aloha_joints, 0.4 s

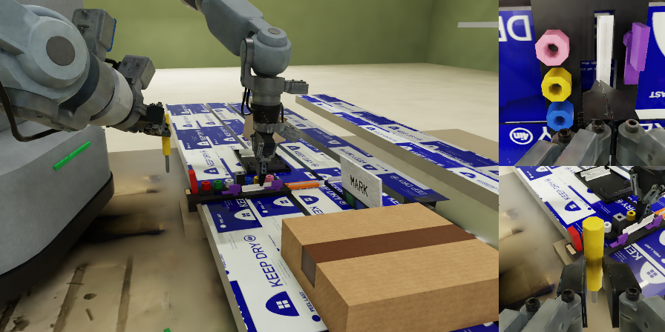R joints -73 17 -14 116 29 10 -22, 237 -85 277, 23 84 -49, 97 -26 0, 13. L joints 9 -58 61 -79 -145 20 -64, 412 114 103, -5 -2 -100, 26 -97 1, 0. Camera 379 -722 448, 1 94 -34, 100 -1 0
[0.154, -1.021, 1.068, -1.375, -2.526, 0.345, -1.110, 0.00, -1.277, 0.292, -0.250, 2.025, 0.508, 0.174, -0.391, 0.13]

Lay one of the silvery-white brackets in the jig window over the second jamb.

[0.157, -1.048, 1.063, -1.298, -2.556, 0.407, -1.094, 0.00, -1.277, 0.292, -0.250, 2.025, 0.508, 0.174, -0.391, 0.00]
